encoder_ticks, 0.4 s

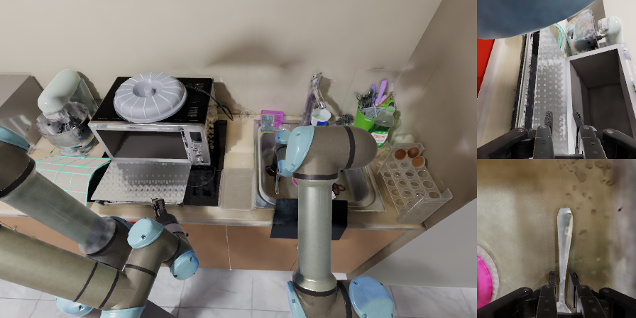R joints 93 -43 100 -147 -91 4, 614 -221 18, 0 0 -100, 0 100 0, 18. L joints -11 -106 143 -67 -50 -55, 288 263 308, 76 53 -37, 43 0 90, 24. Camera -126 -48 1101, 62 2 -78, 3 -100 0
3108,1556,3187,371,1016,2090,18,1921,839,3679,1285,1478,1424,24

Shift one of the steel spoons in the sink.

3108,1557,3187,370,1016,2090,0,1921,839,3679,1285,1478,1424,25
